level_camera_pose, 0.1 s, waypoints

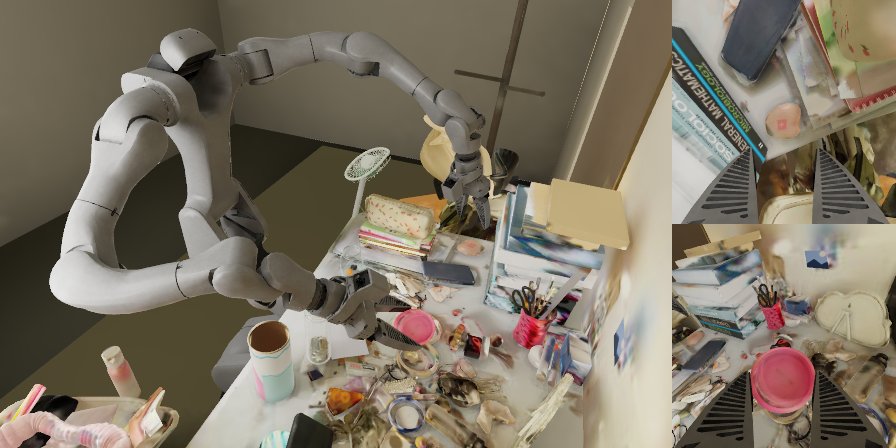R 154 661 584, 78 58 21, 11 20 -97, 82. L 423 698 1043, 29 95 12, -60 8 79, 79. Camera 815, 0 57 83, 100 0 0
R539665396578558521511520403082 L606674511529595512440508579079

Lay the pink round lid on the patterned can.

R528664391578559522512521403072
